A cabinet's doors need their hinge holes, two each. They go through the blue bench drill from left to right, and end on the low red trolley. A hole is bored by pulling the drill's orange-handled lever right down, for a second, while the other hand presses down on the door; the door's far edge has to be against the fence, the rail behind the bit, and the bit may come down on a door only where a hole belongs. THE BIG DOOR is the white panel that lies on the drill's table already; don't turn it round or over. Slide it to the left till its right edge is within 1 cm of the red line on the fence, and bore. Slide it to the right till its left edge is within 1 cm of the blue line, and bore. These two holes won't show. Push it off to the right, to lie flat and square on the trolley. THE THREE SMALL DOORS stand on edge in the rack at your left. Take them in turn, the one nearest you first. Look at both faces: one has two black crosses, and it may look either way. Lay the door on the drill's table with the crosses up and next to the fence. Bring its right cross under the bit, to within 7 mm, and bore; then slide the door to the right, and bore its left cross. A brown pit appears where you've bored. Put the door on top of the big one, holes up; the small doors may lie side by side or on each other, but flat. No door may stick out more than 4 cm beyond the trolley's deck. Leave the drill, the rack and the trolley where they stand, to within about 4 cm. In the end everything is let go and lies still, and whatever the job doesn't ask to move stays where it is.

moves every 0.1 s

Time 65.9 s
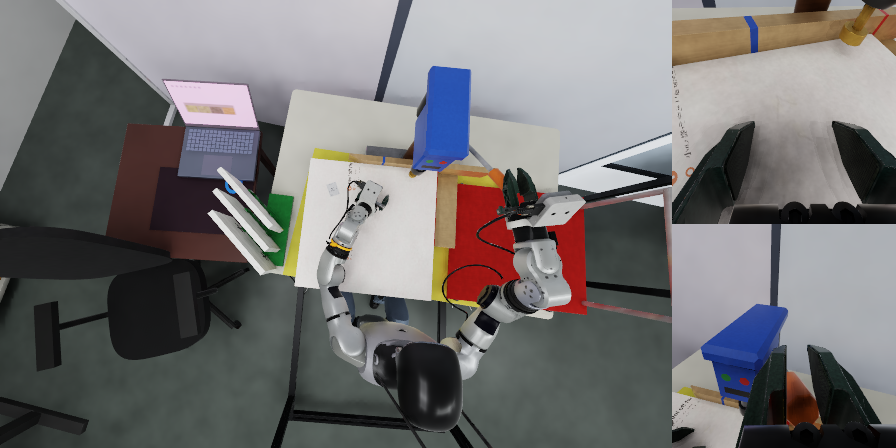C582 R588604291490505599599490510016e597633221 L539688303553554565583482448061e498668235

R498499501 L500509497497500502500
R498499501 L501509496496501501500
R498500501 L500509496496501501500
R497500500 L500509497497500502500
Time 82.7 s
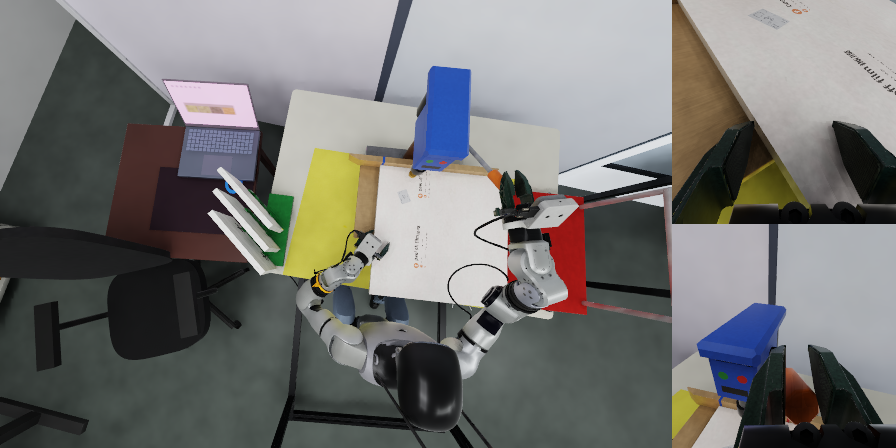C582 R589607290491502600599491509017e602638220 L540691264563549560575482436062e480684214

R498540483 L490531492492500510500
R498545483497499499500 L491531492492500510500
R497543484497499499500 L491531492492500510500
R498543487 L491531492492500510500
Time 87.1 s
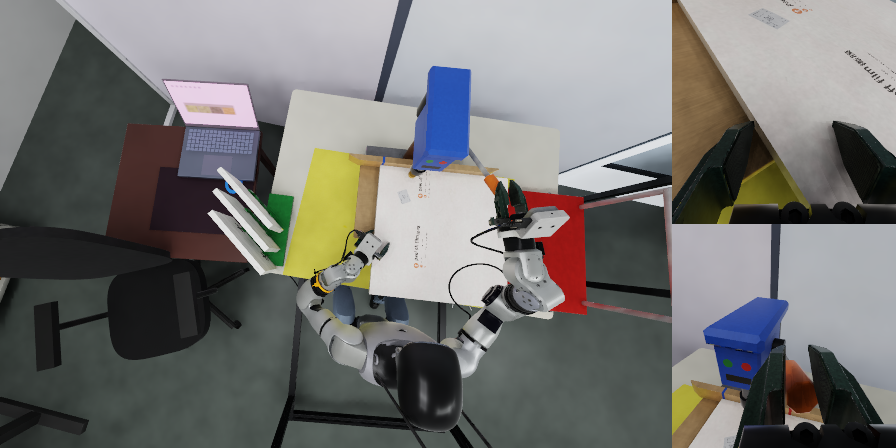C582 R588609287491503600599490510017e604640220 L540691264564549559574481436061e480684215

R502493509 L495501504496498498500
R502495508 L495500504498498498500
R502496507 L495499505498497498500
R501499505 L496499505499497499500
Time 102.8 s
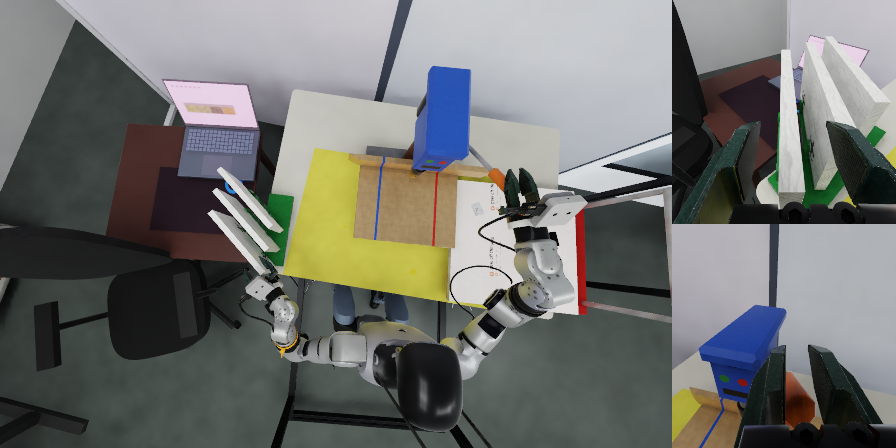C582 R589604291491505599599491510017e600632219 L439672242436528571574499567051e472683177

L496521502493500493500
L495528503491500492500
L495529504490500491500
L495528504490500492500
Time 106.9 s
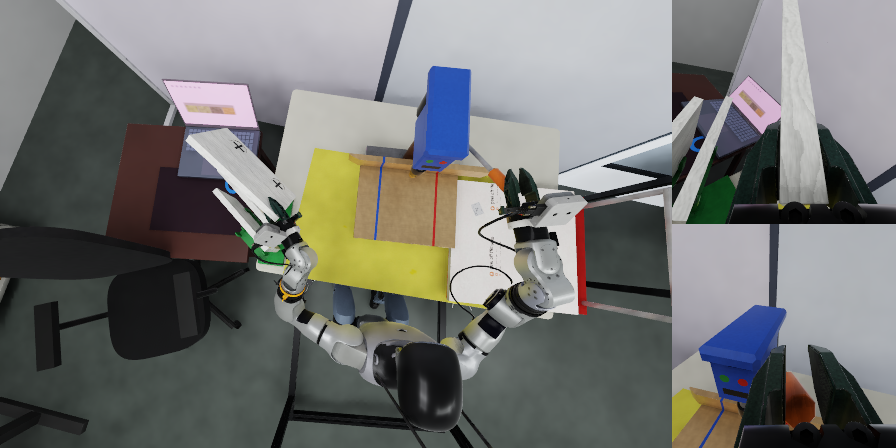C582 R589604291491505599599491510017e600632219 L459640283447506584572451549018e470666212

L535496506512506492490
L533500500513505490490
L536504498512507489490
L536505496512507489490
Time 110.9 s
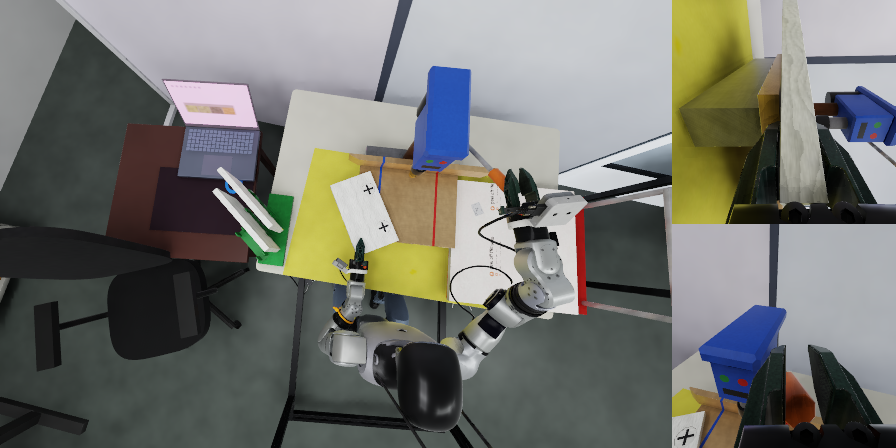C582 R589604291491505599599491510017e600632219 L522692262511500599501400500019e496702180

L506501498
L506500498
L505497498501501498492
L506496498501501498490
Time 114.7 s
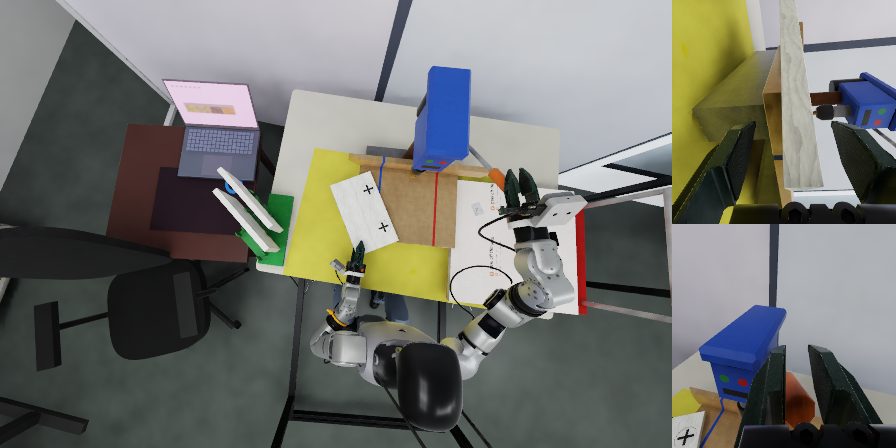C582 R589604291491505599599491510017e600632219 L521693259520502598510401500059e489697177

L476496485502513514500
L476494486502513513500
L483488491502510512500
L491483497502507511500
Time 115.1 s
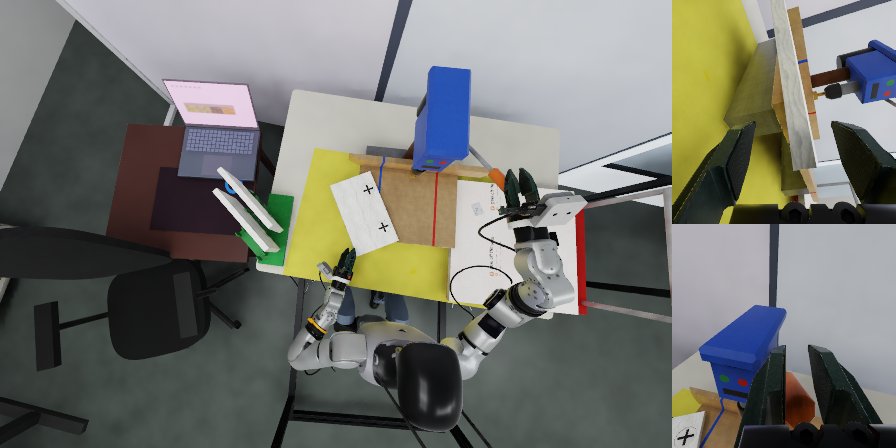C582 R589604291491505599599491510017e600632219 L514693254533506594526403497059e475686174

L498478501503504512500e491489502
L501478501501503514500e492491505
L506484503501501512500
L511490504501500509500
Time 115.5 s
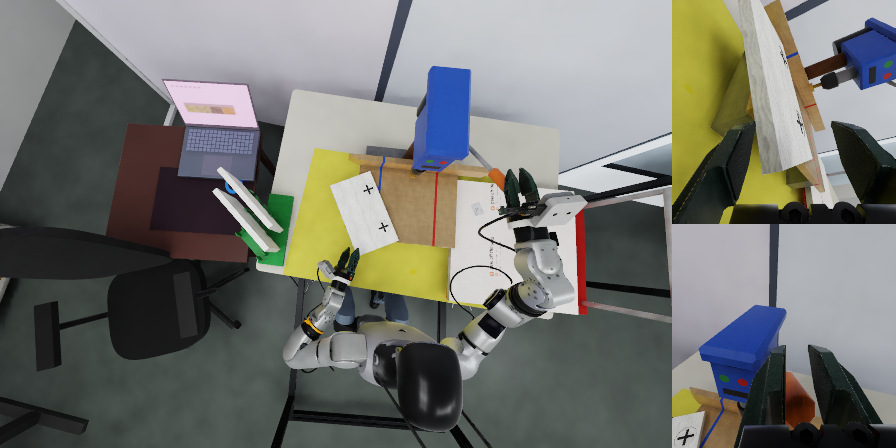C582 R589604291491505599599491510017e600632219 L516685255538509592540408493059e473683177

L514497505501499506500
L515502504500499505500
L517503504500499506500
L518504504499500507500
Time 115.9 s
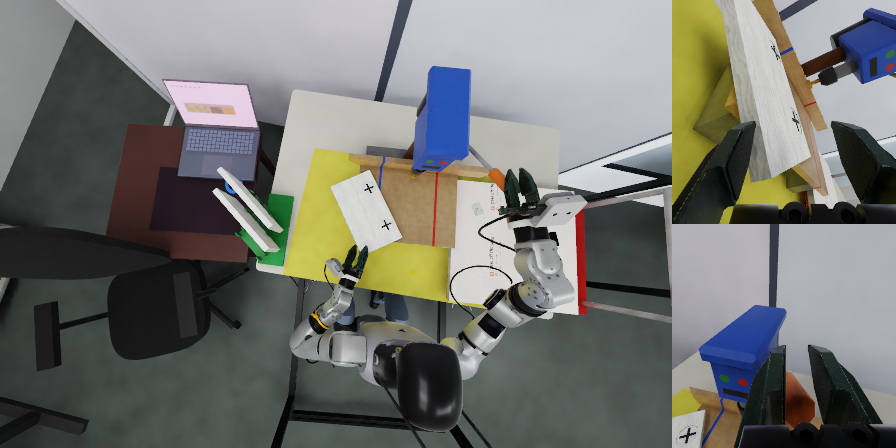C582 R589604291491505599599491510017e600632219 L523684257537509593544411492059e476690182

L523505504498502511500
L526506503498504513500
L529507503498506515500
L528509503497506516500
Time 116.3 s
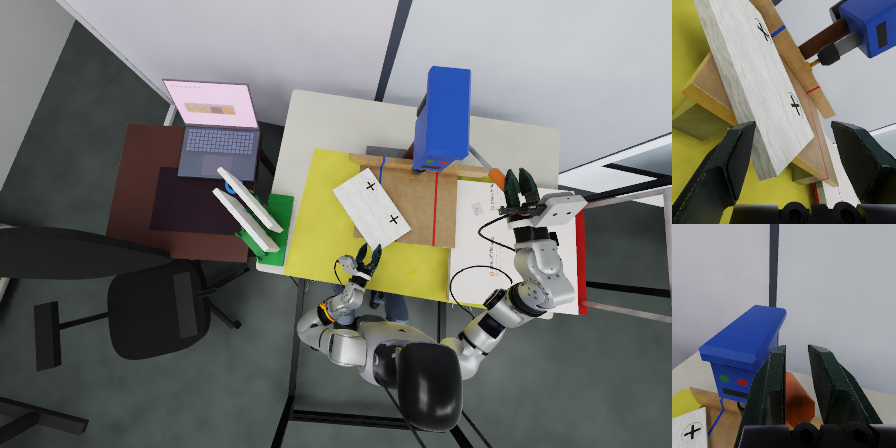C582 R589604291491505599599491510017e600632219 L533684258541515590555417489059e481694192

L528509505497505515500
L527509507497504513500
L525509509498504511500
L524510510498504511500
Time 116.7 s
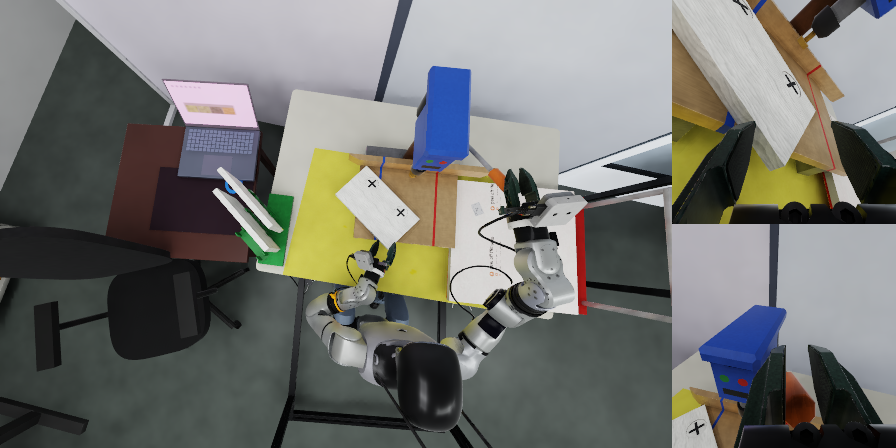C582 R589604291491505599599491510017e600632219 L544685260545522587565425485059e488696203

L523510510498504511500
L524509511498504510500
L524509511498504510500
L524508511497504510500
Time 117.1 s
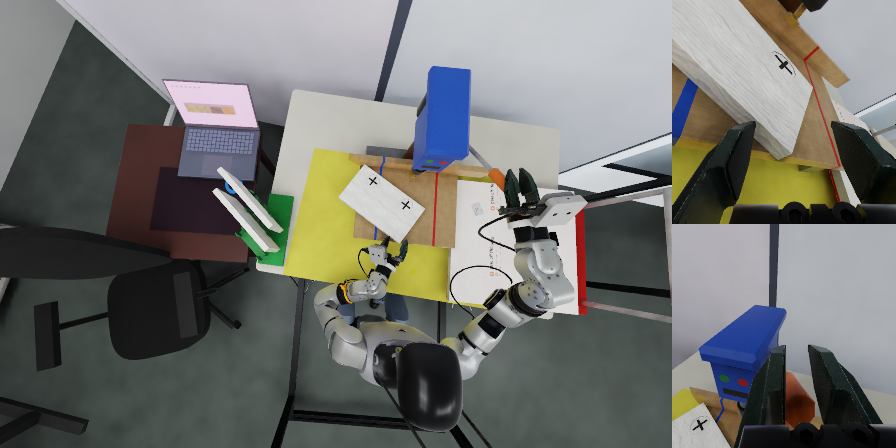C582 R589604291491505599599491510017e600632219 L553686263547527584572433481059e495696212

L524508512497504510500
L524507513498504510500
L519507519498504511500
L514507524498504513500
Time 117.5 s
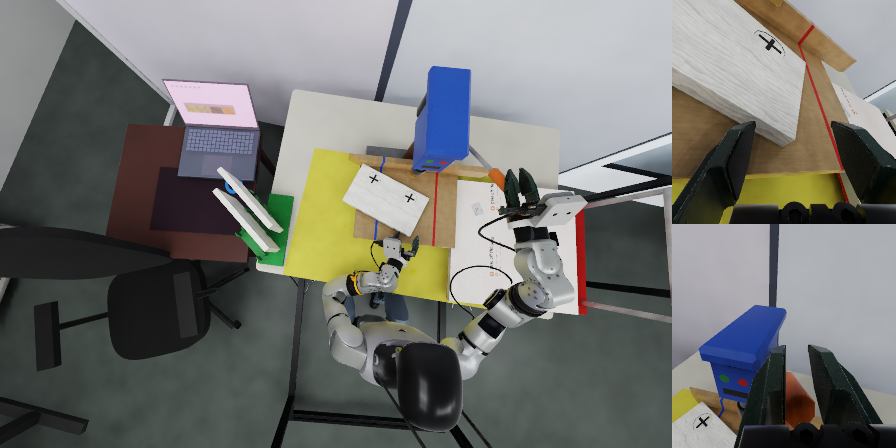C582 R589604291491505599599491510017e600632219 L562688268549534580578443477059e501692220

L506506530498504514500
L499505534498503513500
L495503532498503511500
L493501530499501509500
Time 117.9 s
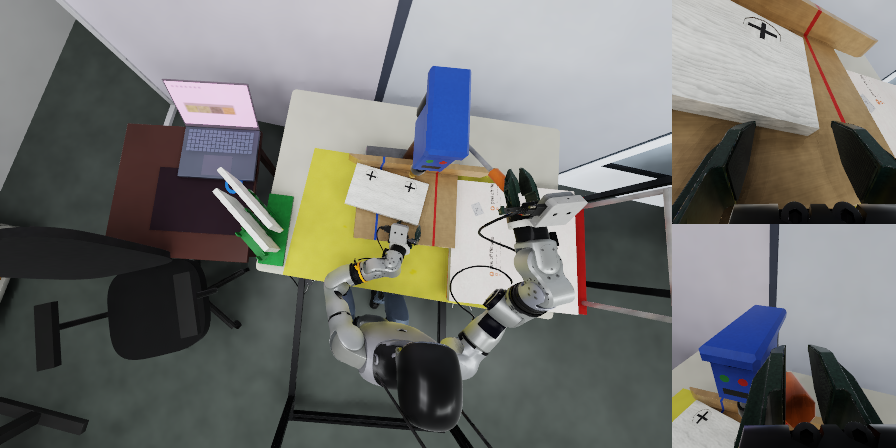C582 R589604291491505599599491510017e600632219 L564690276548542577585455472059e502686227

L494498526499501507500
L494496525500501506500
L494496524500501506500
L495495523500500505500
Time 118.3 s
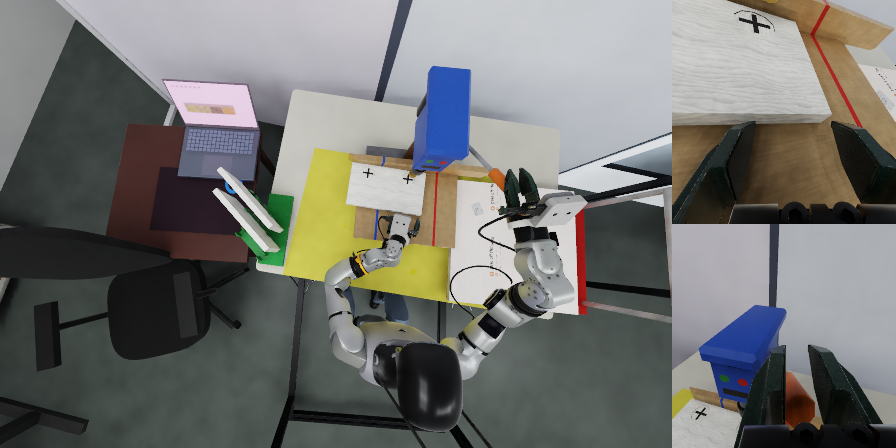C582 R589604291491505599599491510017e600632219 L564691282547547575587464468059e503681230

L495495517500499503500
L495495512
L492492505501497500500
L489490500502496500500
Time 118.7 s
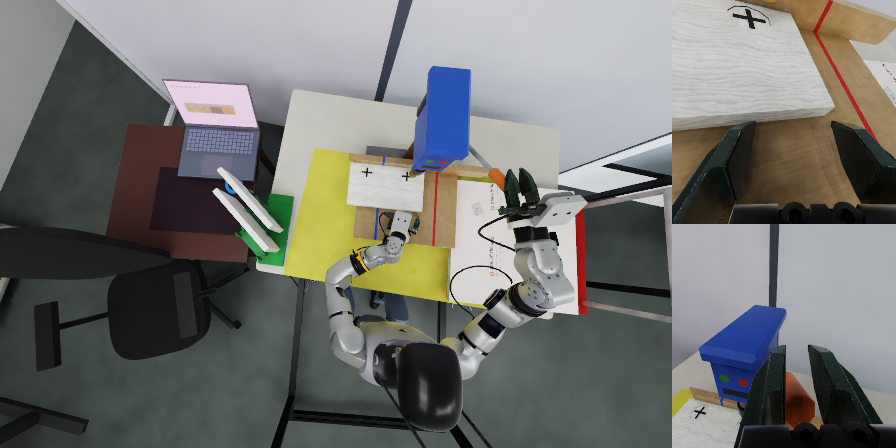C582 R589604291491505599599491510017e600632219 L563691284545550574589469467059e503679232

L482486495502496501500
L481482490502497500500
L472474498502497500500e485498498
L465468508503496501500e483492499
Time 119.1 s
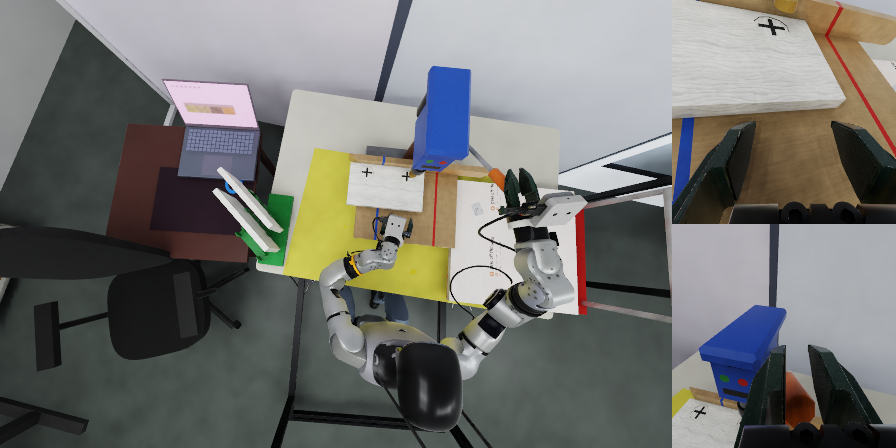C582 R589604291491505599599491510017e600632219 L555688282541550576591473469059e498679230

L460473517502496500500
L459480519502496499500
L463484518501497497500
L461490520500496497500
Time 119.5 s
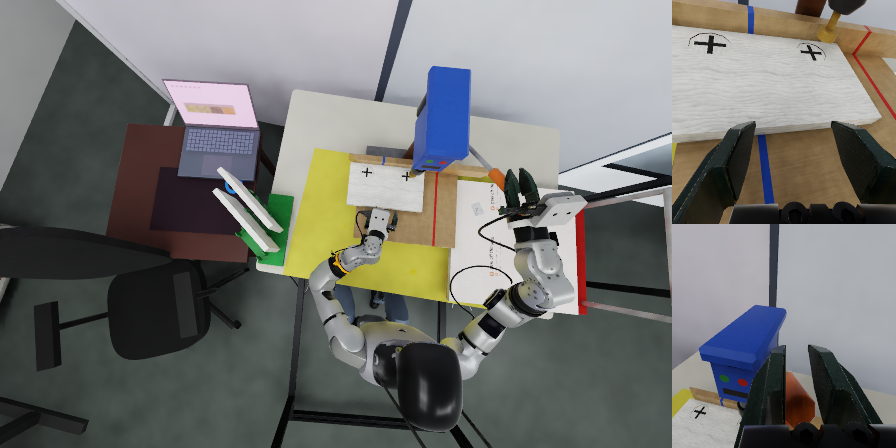C582 R589604291491505599599491510017e600632219 L541684287537550579593477471059e491676229

L461492521500496497500
L460494522501496497500e487497493
L473492516501497497500e495501496
L470491517502496497500
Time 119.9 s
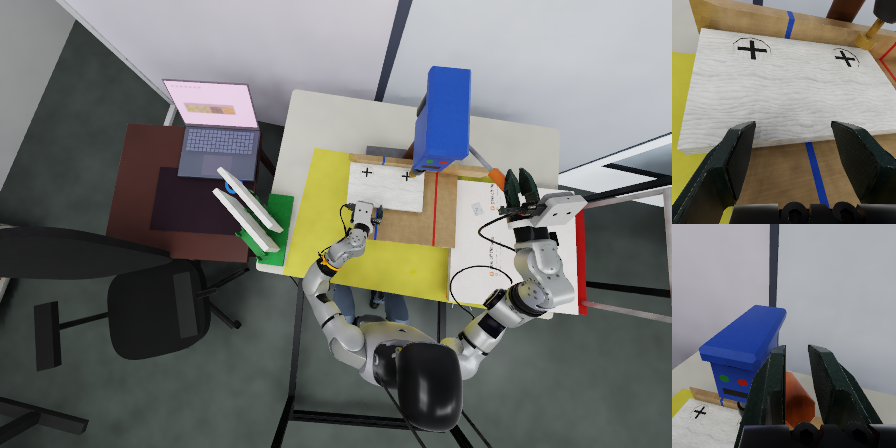C582 R589604291491505599599491510017e600632219 L531685292536551578593476473059e486675227

L466490519502496497500
L459493521502495497500
L471492516501496497500
L475491514501496497500
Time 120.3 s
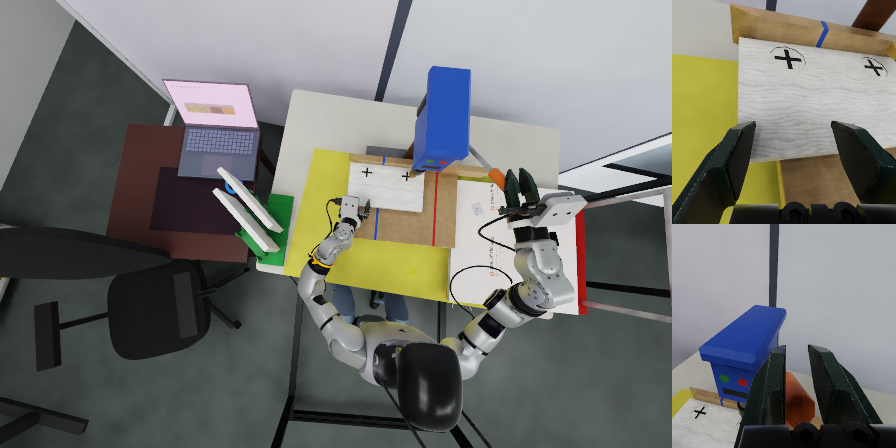C582 R589604291491505599599491510017e600632219 L521686296534551579594476475059e483673225

L476491513502497497500
L476489514503497497500
L479488513503497497500
L483489511502497497500
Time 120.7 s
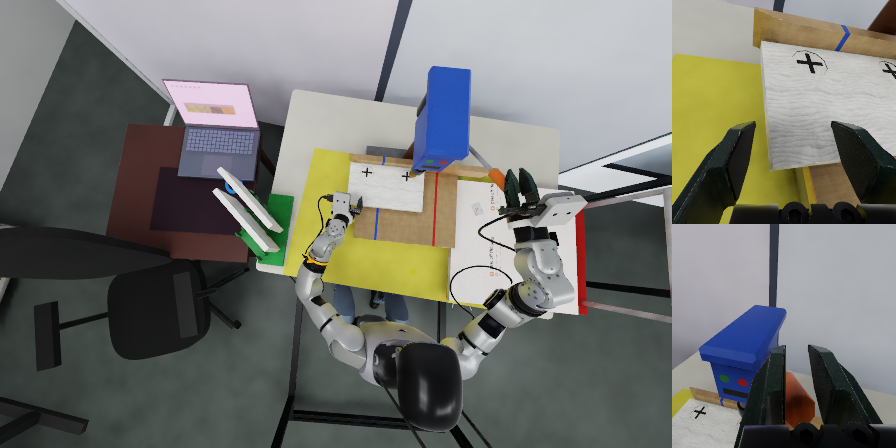C582 R589604291491505599599491510017e600632219 L515687299533551579594475476059e482671225

L485488509502497497500
L489488507502497497500
L489488507503497498500
L489487508503497498500
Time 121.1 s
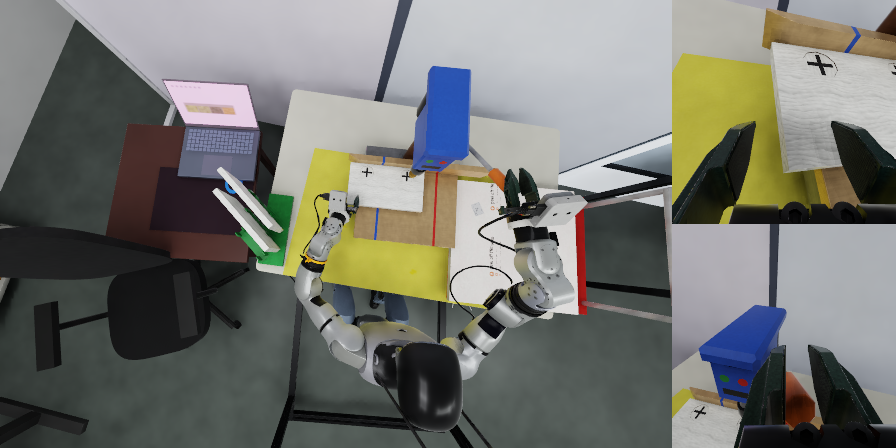C582 R589604291491505599599491510017e600632219 L512687300532551579594475477059e481671225

L488487509503497497500
L488487508503497497500
L490487507503498497500
L493487506503498497500
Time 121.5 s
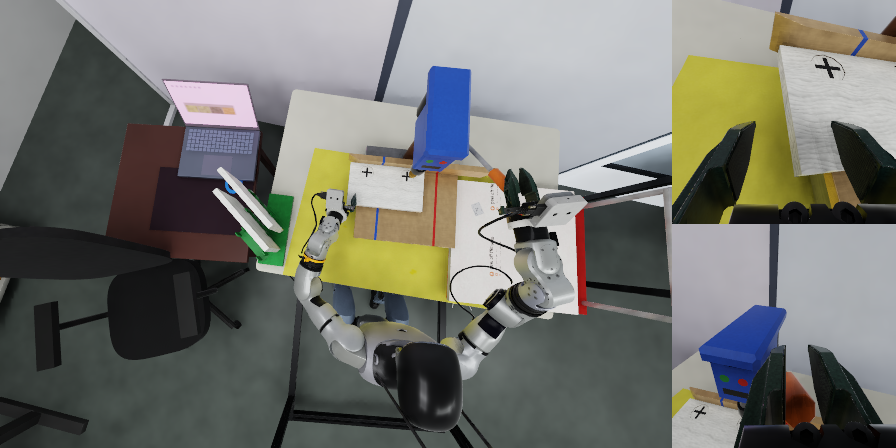C582 R589604291491505599599491510017e600632219 L510687301532551580594475478059e481670225

L494487505503498497500
L495487505503498497500
L495487504503498498500
L495487504502497498500
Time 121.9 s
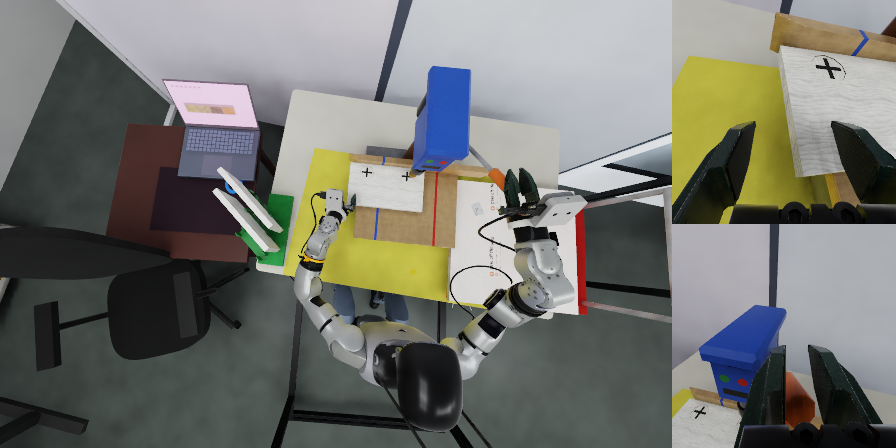C582 R589604291491505599599491510017e600632219 L510687301532551580594475478059e481670225

L495487504502498498500
L496486504503498497500
L496487504503498497500
L496487504503498497500
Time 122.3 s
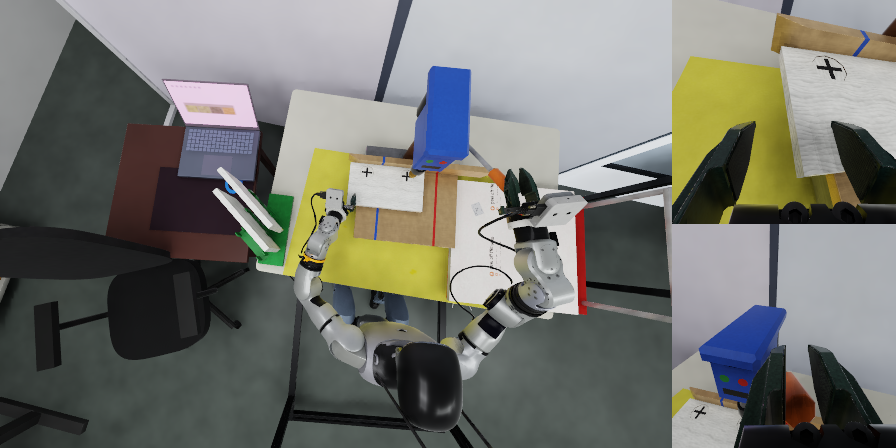C582 R589604291491505599599491510017e600632219 L510687301532551580594476478059e481670225

L496487504503498497500
L496487504503498497500
L496487504502498497500
L496488504502498497500
L496488504502498497500
L496488504503498497500
L496488503503498497500
L496488503502498497500
L496487504502498497500
L495487504502498497500
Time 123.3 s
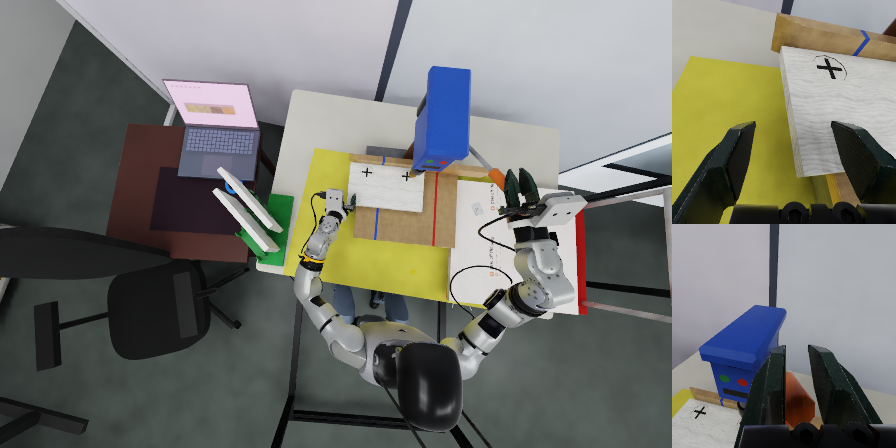C582 R589604291491505599599491510017e600632219 L510687301532551580595476478059e481670225

L496487504503498497500
L496487504503498497500
L496487504503498497500
L500491504502498497500
L505494505502498497500
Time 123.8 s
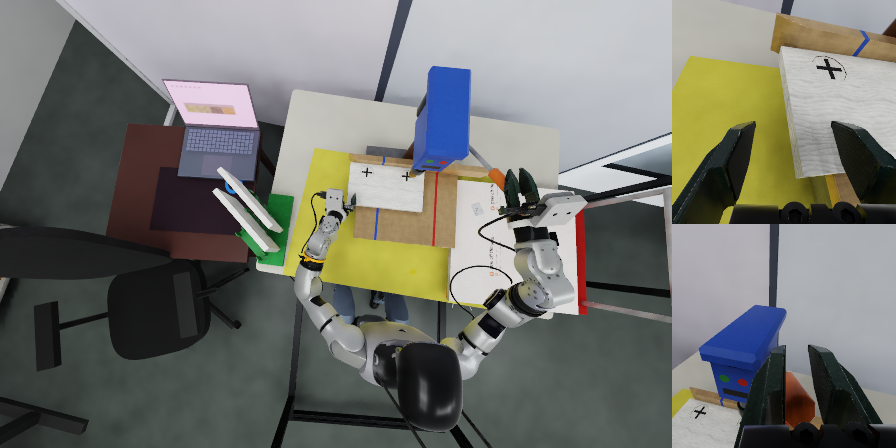C582 R589604291491505599599491510017e600632219 L511688301532551580594475478059e482670225

L511499506501498497500
L515501506501497497500
L516497506501498497500
L515491505502499497500
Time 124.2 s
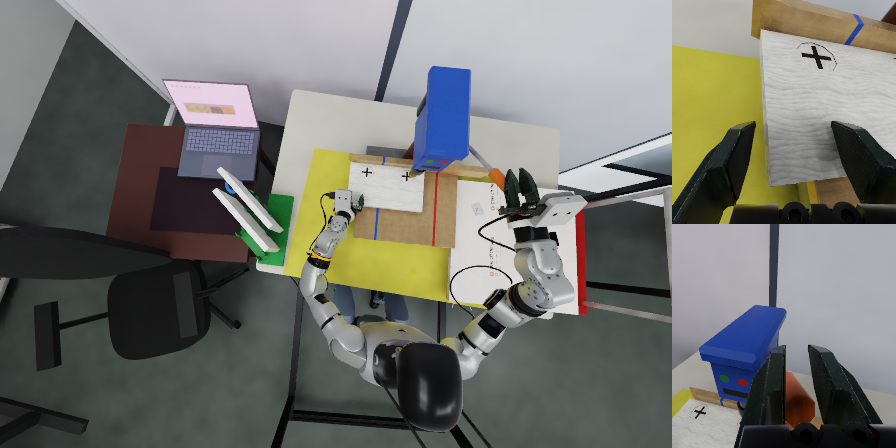C582 R589604291491505599599491510017e600632219 L517691302533552579594474478059e485673227

L508489505502499498500
L507489506502501497500
L510489506502504497500
L513489506502506496500
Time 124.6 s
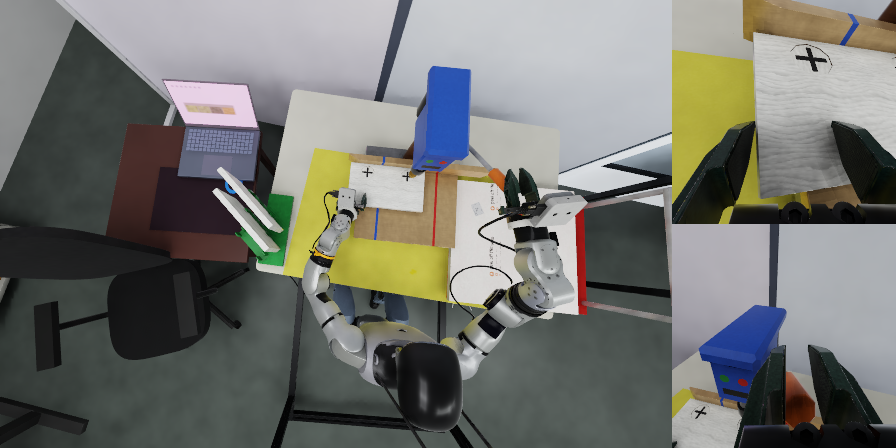C582 R589604291491505599599491510017e600632219 L520691303533553578594476476060e487672228

L511489505502504496500
L507489504502502496500
L503489504502501496500
L503489503501501496500
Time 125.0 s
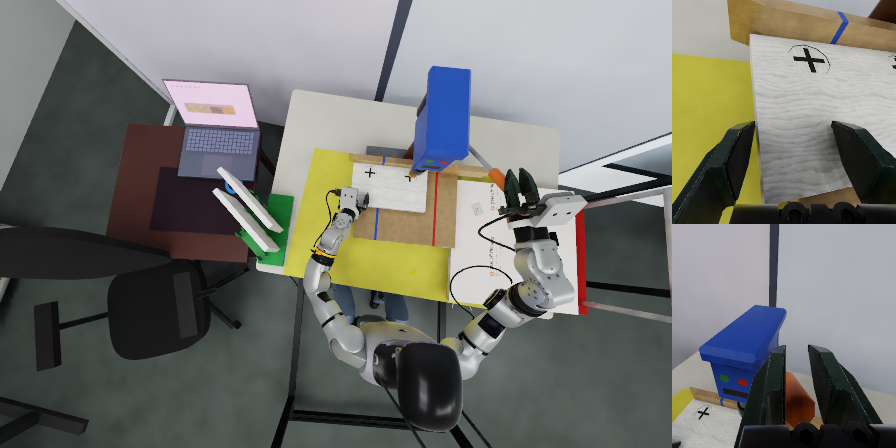C582 R589604291491505599599491510017e600632219 L521691303536552577593475473060e487672229

L503489503501501496500
L503489503502500497500
L502489503502500497500
L500488502504502499500
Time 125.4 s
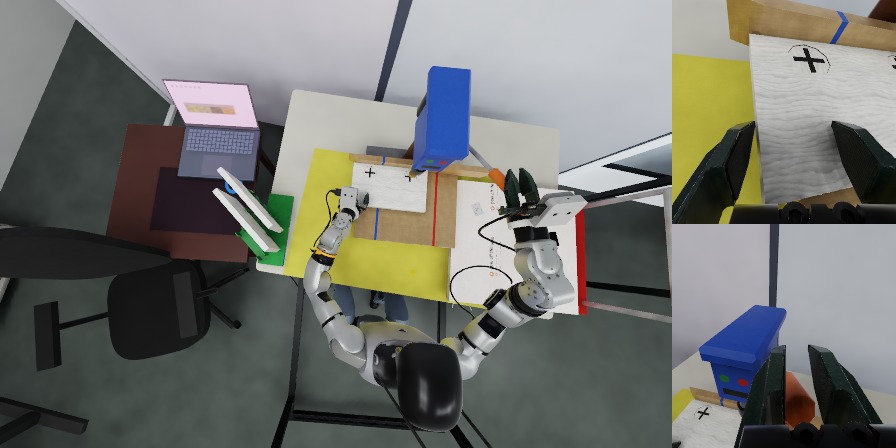C582 R589604291491505599599491510017e600632219 L521691303536552577593475473060e487672229

L497488501505504501500
L497488501505503501500
L494488502506503501500
L492488502506502502500
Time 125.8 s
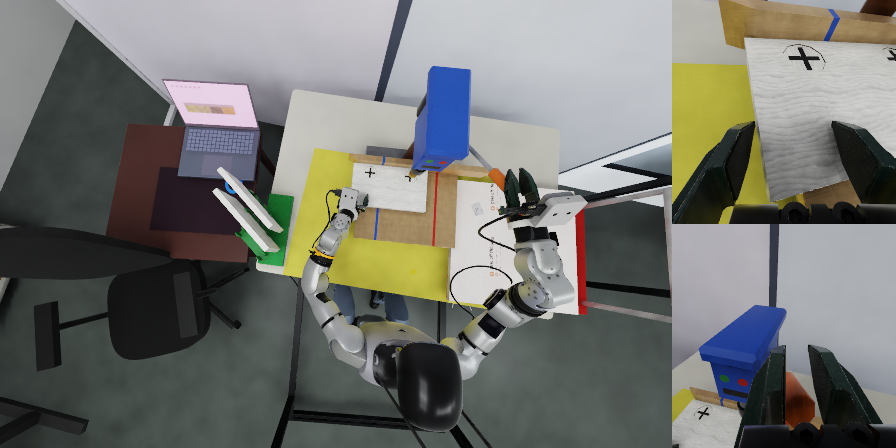C582 R589604291491505599599491510017e600632219 L521691302539551577592481466060e486671228

L493488503505501501500
L495489503504500500500
L496489504503499498500
L496489504502498498500
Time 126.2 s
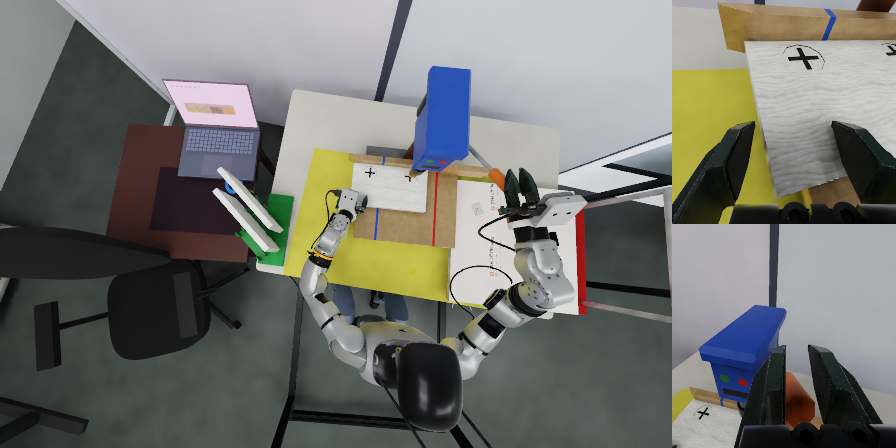C582 R589604291491505599599491510017e600632219 L520691302539550577592484464060e485671228

L496489504502498497500
L496489504502498497500
L496489504502498497500
L496489504502498497500
L496489504502498497500
L496490504502498498500
L496491504502498498500
L496491504502498498500
L497491504502498498500
L497491504501498498500
L497491503501498498500
L497491503501499498500
L498490503502499498500
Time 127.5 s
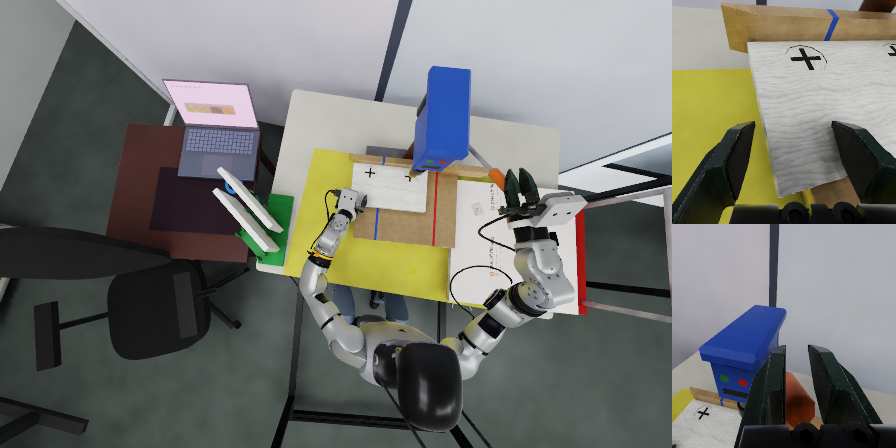C582 R589604291491505599599491510017e600633219 L520691302539550577592484465060e485671228

L498490504502499497500
L498490504502499497500
R500506500 L498493503501498498500
R500512500 L498496502
R498522493 L498500500500498499500
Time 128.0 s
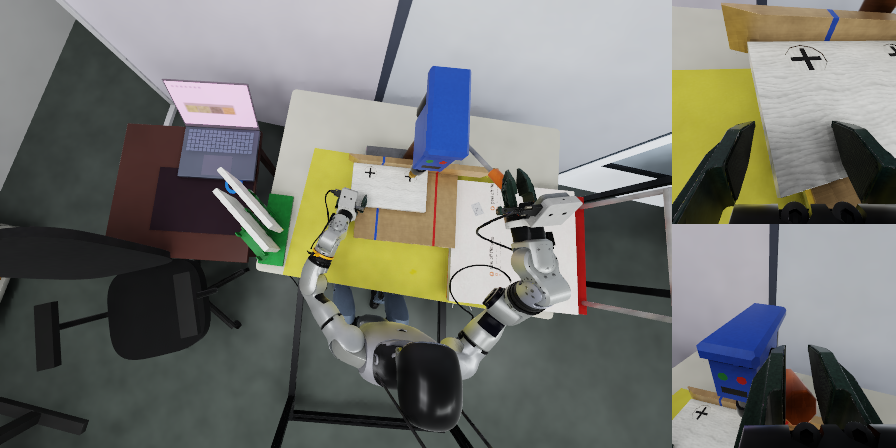C582 R589606291491503600599490510017e602635219 L520691302538550578592484465060e485671228

R498532487 L499503499
R498526489 L499503499
R498530489497499499500 L499506498497499500500
R499536488497500499500 L498510497496499500500
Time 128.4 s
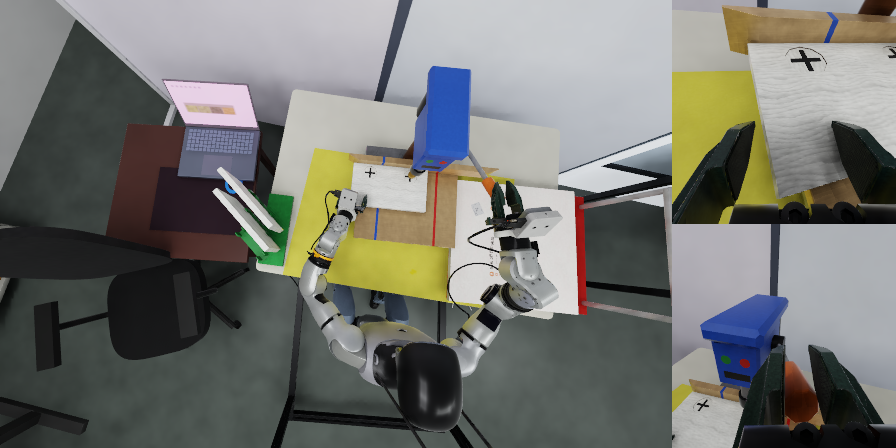C582 R589612287491502600599490509018e605644220 L520691302538549579592484465060e485672227

R498541486 L498513496495499501500
R498543488497500499500 L497517495494499502500
R498542490 L496521493492499503500
R498537492 L495524492491499503500
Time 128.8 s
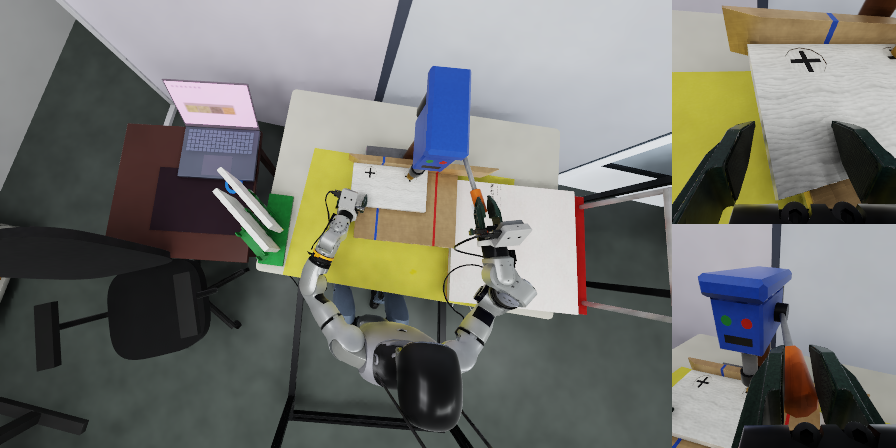C582 R588630283491505599599490510019e609659218 L520691303538548579592484465060e485672227

R499535495 L494527491490499503500
R500536497 L494531490489499504500
R499527498 L494531490489499504500
R499520500 L494531490489499504500
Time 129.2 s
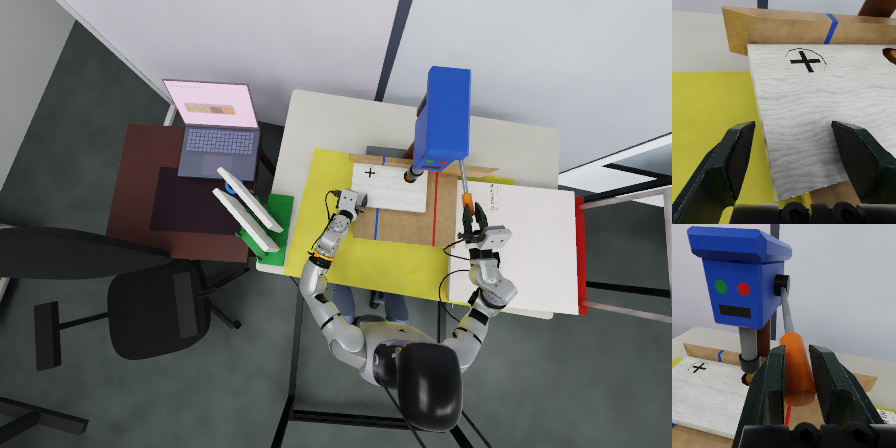C582 R588641282491504600599491509018e611669215 L520691303538548579592484465060e485672227

R499519502 L494531489489499504500
R499521503 L494531489489499504500
R499520504 L494531489489499504500
R499519504 L494531489489499504500
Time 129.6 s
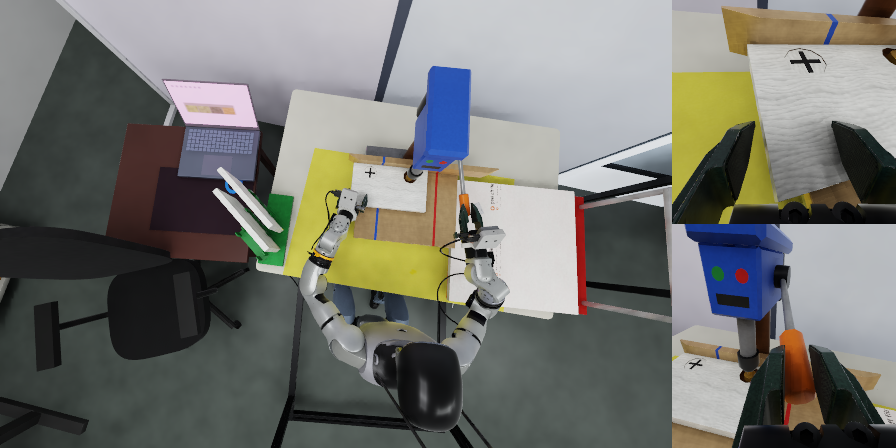C582 R589646283491503600599491509018e611672213 L520691303538548579592483465060e485672227

R499519505 L494531489489499504500
R499516504 L494531489489499504500
R499514504 L494531489489499504500
R499512503 L494531489489499504500
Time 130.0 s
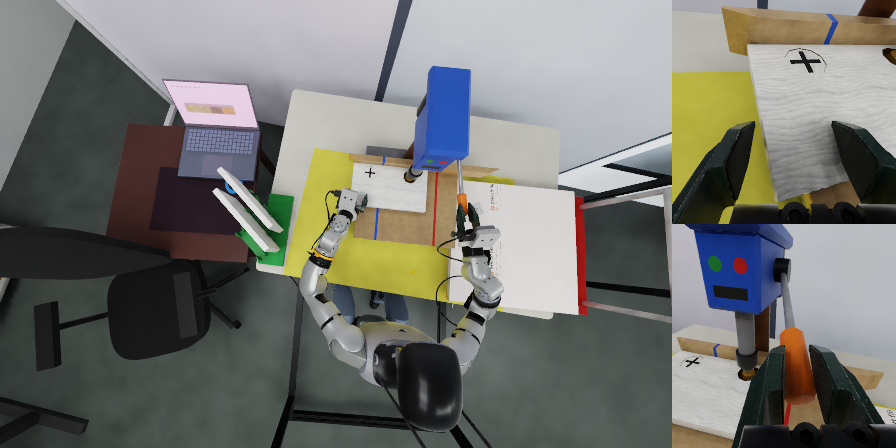C582 R588648284491502600599490509018e611674211 L520691303538548579592483465060e485672227

R499511502 L494531489489499504500
R499511502497499500500 L494531489489499504500
R499511502496499500500 L494531489489499504500
R499511502496499500500 L494531489489499504500
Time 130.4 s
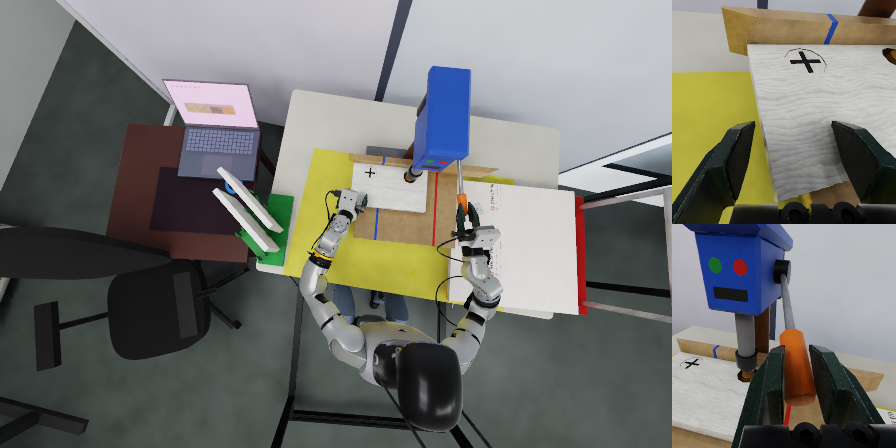C582 R588648284491501600599490509019e611674211 L520691303538548579592483465060e485672227

R499512502496499500500 L494531489489499504500
R499511501496499500500 L494531489489499504500
R499511501496499500500 L494531489489499504500
R499511502496499500500 L494531489489499504500
R499511502496499500500 L494531489489499504500
R499510501496499500500 L494531489489499504500
R499509501496499500500 L494531489489499504500
R498499498496499500500 L494531489489499504500
R499488494496499500500 L494531489489499504500
R499475493497499500500 L494531489489499504500
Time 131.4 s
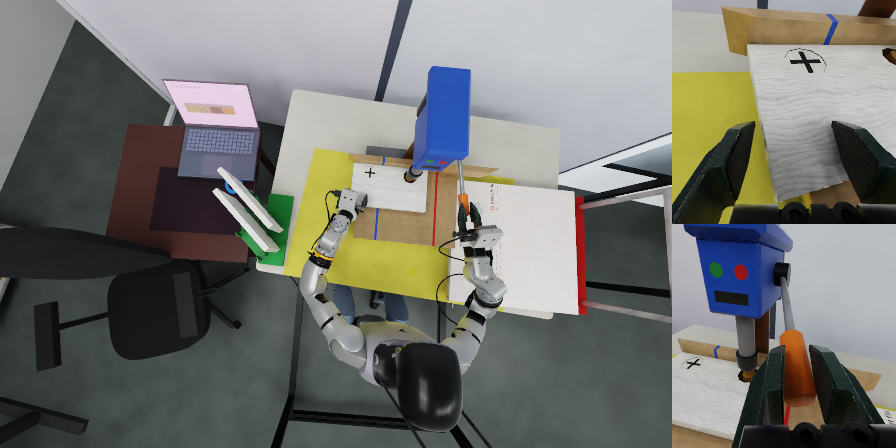C582 R588644283491502600599490509018e611672213 L520691303538548579592483465060e485672227

R499467494 L494531489489499504500
R499471496497499500500 L494530489489499504500
R500472500496499501500 L495526490490500504500
R500469503497499500500 L496522491492500503500
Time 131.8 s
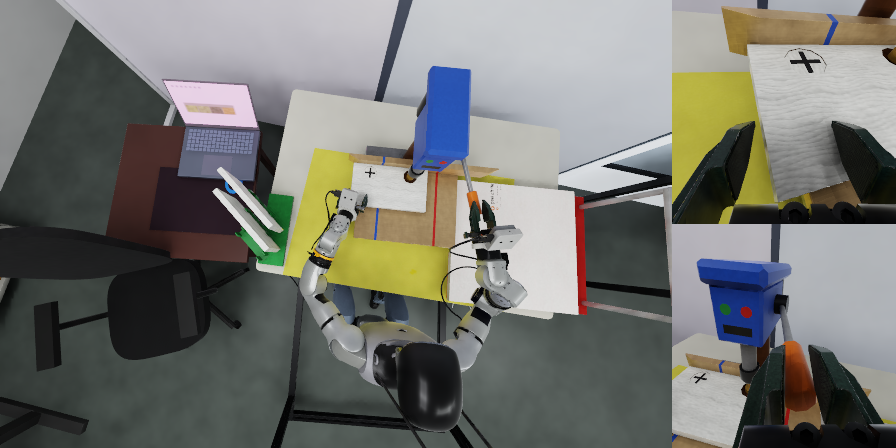C582 R588630282491502600599490509018e610661218 L520691303538548579592483465060e485672227

R500468506497499500500 L496519492492500502500
R501471510496500500500 L497513494494499501500
R501471513496499500500 L497507496495499500500
R501471514497499500500 L498503497496499499500
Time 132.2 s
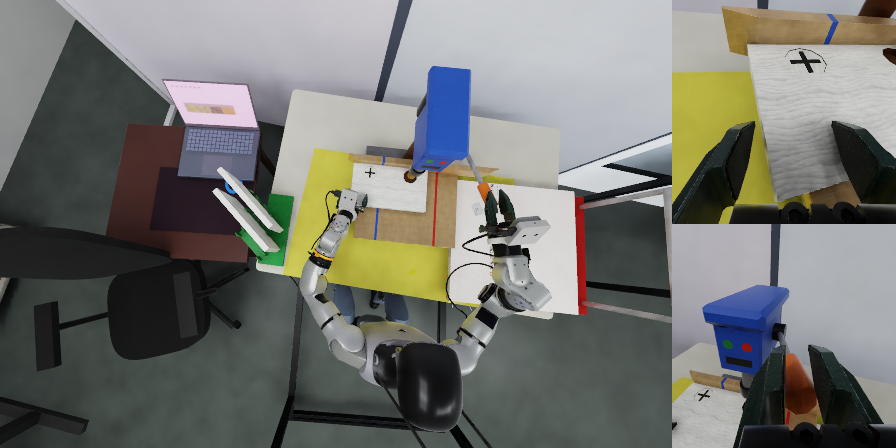C582 R588618284491502600599490509018e607649220 L520691303538548579592484465060e485672227

R502472516 L497499498495497496500
R502470517 L497495500494495492500
R503478514 L497494501495495492500
R504488512 L499492502496496492500
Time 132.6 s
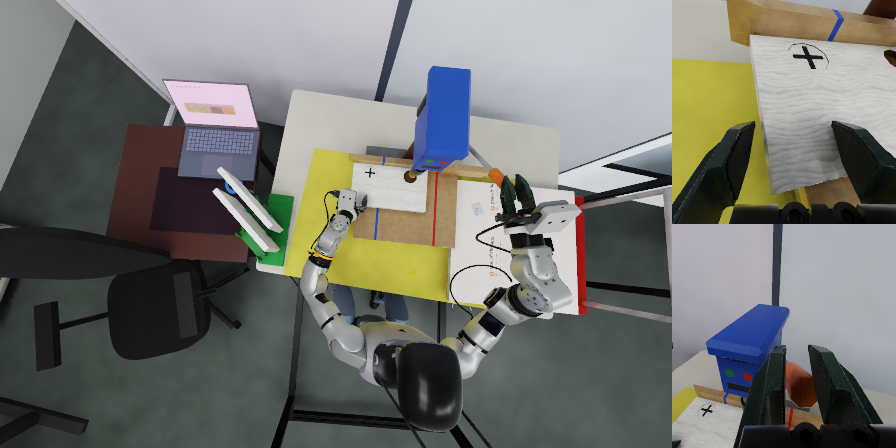C582 R588605289489504599599491511017e602635219 L520691302538551577592477470060e485672228

R504493510 L500489503498496493500
R503494506 L506489503499498494500
R503498504 L511489502501500496500
R501500502 L517489502501501497500
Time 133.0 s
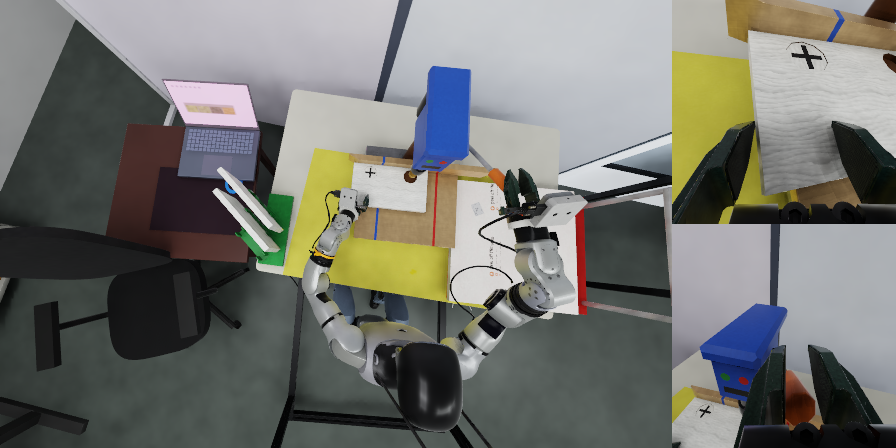C582 R589604291490505599599491510017e600632218 L521691302538552576592474472060e486672228

L523489500501503497500
L530489499501505496500
R500498499 L530490499502504497500
R500498499 L531491499501504497500
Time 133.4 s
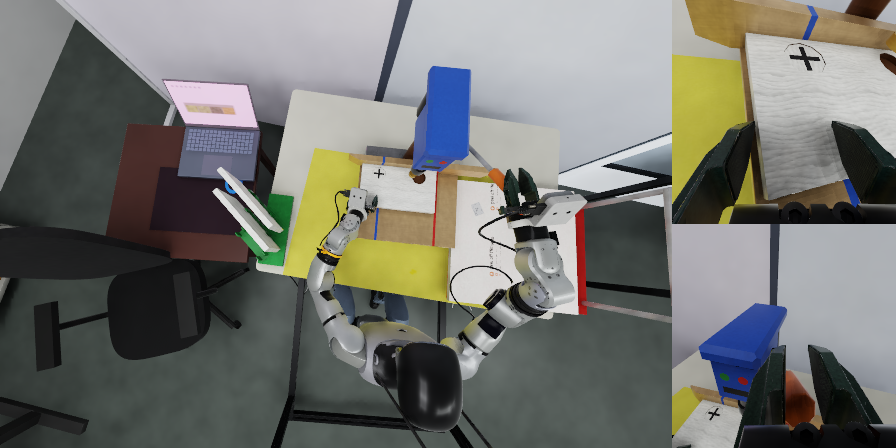C582 R589604291490506599599491510017e600632219 L529691302540552575592473470060e490673230

L531491498501505497500
L531491499501505497500
L529492499501504498500
L529492500501504498500
